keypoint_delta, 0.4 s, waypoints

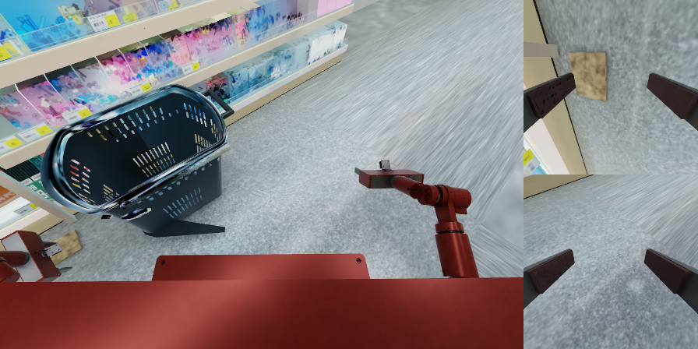R 407 691 490, 1 68 73, 100 -2 1, 94. L -697 807 204, -21 94 26, 61 33 -72, 94. Base. Camera 891, 0 83 56, 100 0 0

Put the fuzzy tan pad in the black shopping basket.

R501503500499501500499501500 L500504500
